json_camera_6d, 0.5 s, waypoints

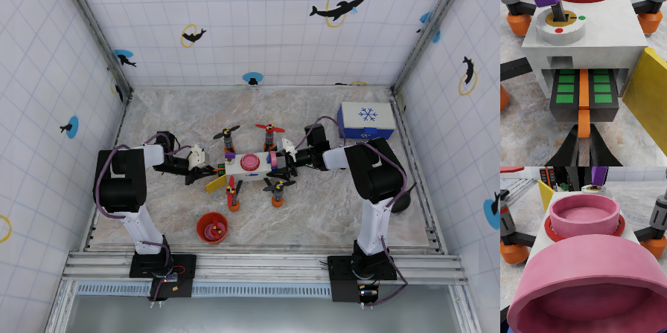R 65 -7 1002, -96 19 22, -6 -86 51, 75. L -128 19 1011, 88 17 45, 9 86 -51, 7. Camera 950, -2 -49 -87
{"right": {"position": [0.065, -0.007, 1.002], "rotation": [-0.290, -0.473, -0.832, -0.055, -0.860, 0.508], "gripper": 0.075}, "left": {"position": [-0.128, 0.019, 1.011], "rotation": [0.474, -0.486, -0.734, 0.094, 0.857, -0.507], "gripper": 0.007}}

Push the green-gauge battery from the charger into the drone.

{"right": {"position": [0.065, -0.007, 1.002], "rotation": [-0.296, -0.475, -0.829, -0.049, -0.859, 0.510], "gripper": 0.034}, "left": {"position": [-0.133, 0.018, 1.009], "rotation": [0.483, -0.479, -0.733, 0.102, 0.862, -0.497], "gripper": 0.017}}
